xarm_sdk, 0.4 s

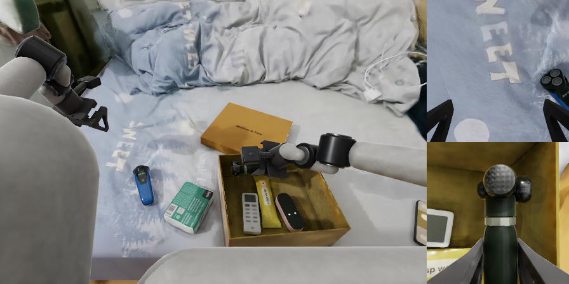R 449 -66 90, 26 49 -83, 94 8 34, 31. L 539 418 185, 25 -8 -97, -26 -97 1, 89. Base. Camera 65 59 602, 70 0 -72, 0 -100 0
right.set_servo_cartesian([449.0, -65.8, 90.3, 157.7, -25.8, 104.9])
right.set_gripper_position(289)
left.set_servo_cartesian([539.3, 418.3, 184.6, 179.5, -15.0, -15.0])
left.set_gripper_position(839)
base.move(0.0, 0.0, 0.0)

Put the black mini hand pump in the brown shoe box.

right.set_servo_cartesian([446.3, -64.4, 46.8, 158.1, -26.1, 104.8])
right.set_gripper_position(130)
left.set_servo_cartesian([539.4, 418.0, 184.6, 179.5, -15.0, -15.0])
